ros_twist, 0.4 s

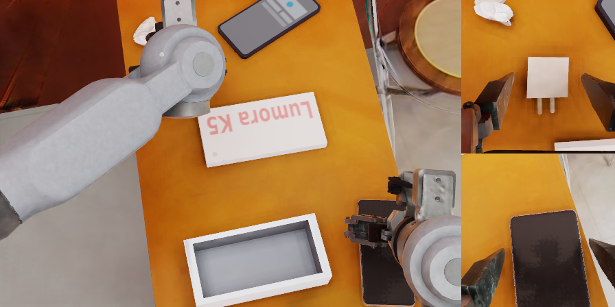R 361 -214 21, 43 -8 -90, -19 -98 0, 83. L 656 36 34, 52 -3 -85, -6 -100 0, 66. Camera 105 58 925, 40 -7 -91, -16 -99 0

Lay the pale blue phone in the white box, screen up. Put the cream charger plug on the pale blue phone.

right_twist: {linear: {x: 0.000, y: 0.000, z: -0.023}, angular: {x: 0.00, y: 0.00, z: 0.00}}
right_gripper: {position: 0.079}
left_twist: {linear: {x: 0.001, y: 0.001, z: -0.024}, angular: {x: 0.00, y: 0.00, z: 0.00}}
left_gripper: {position: 0.062}
